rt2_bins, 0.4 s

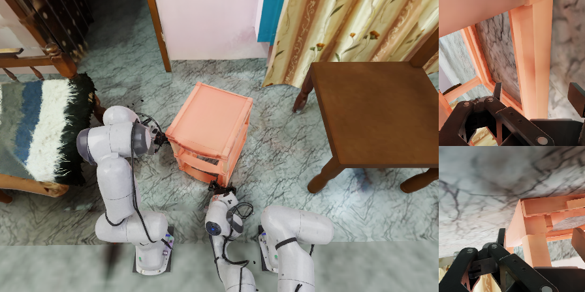R 287 -45 42, 82 -16 -56, 28 95 14, 76. L 504 195 70, 1 -83 -56, 38 52 -76, 78. Camera -168 -24 1232, 49 0 -87, -1 -100 -1

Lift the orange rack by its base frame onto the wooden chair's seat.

0 134 126 125 128 128 128 35 129 124 127 128 127 129 30
